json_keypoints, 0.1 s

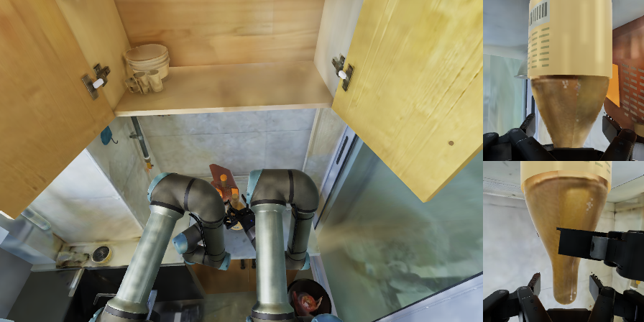R 552 11 222, 91 41 -1, -41 91 0, 68. L 555 19 163, 63 -76 -12, 77 64 -1, 88. Camera -50 -8 1123, 69 -2 -73, -5 -100 -3
{"right": {"points": [443.0, -38.4, 223.2, 570.3, -28.5, 221.9, 534.0, 51.2, 222.3]}, "left": {"points": [478.7, 110.7, 177.4, 596.0, 53.2, 162.7, 513.2, -15.4, 163.3]}}

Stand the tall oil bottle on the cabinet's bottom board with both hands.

{"right": {"points": [447.1, -36.9, 223.5, 574.4, -26.9, 222.7, 538.0, 52.7, 222.9]}, "left": {"points": [481.0, 108.6, 177.2, 598.3, 50.9, 162.7, 515.4, -17.6, 163.3]}}
